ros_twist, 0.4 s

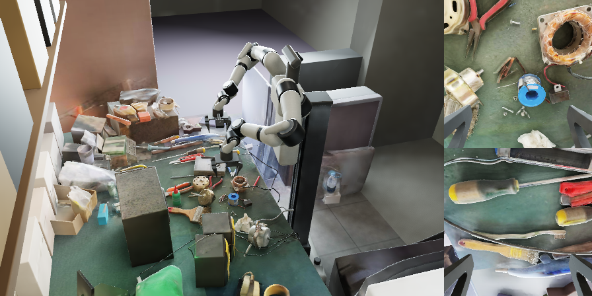R 306 -175 150, 1 1 -100, 100 2 1, 89. L 298 186 140, -2 0 -100, -100 -2 2, 89. Camera 461 1584 1244, -8 -82 -56, -99 10 0

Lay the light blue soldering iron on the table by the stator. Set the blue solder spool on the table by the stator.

right_twist: {linear: {x: 0.049, y: 0.001, z: -0.003}, angular: {x: 0.26, y: -0.05, z: -0.45}}
right_gripper: {position: 0.089}
left_twist: {linear: {x: -0.026, y: 0.055, z: -0.057}, angular: {x: -0.01, y: -0.04, z: 0.04}}
left_gripper: {position: 0.074}
